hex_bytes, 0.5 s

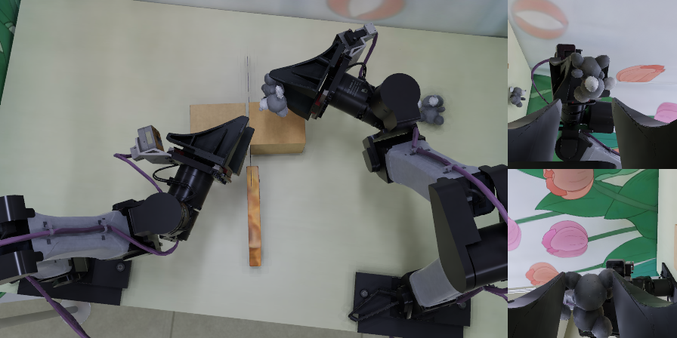R 35 775 300, -89 -4 45, -12 98 -15, 45. L -20 782 225, 39 -4 92, -16 -99 3, 50. Camera 978, 0 98 20, 100 0 0

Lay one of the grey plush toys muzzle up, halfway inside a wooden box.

800800800800800800A9C79A83492D7E87C17D96BB
